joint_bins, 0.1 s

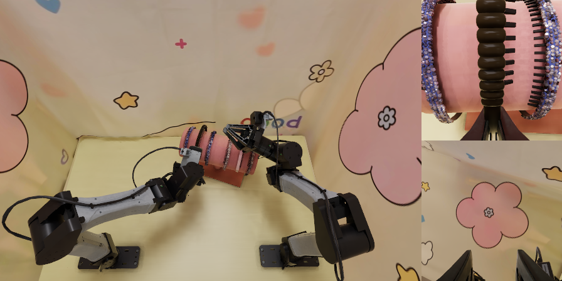R joints 15 82 37 73 -51 98, 313 -92 337, 33 90 29, 34 18 -92, 35. L joints -59 86 50 -1 -37 -23, 296 20 163, 84 -23 -48, -28 -96 -3, 8. Camera -98 -22 912, 54 -2 -84, -1 -100 2

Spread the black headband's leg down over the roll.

129 128 128 127 128 128 92 129 129 135 114 133 124 0
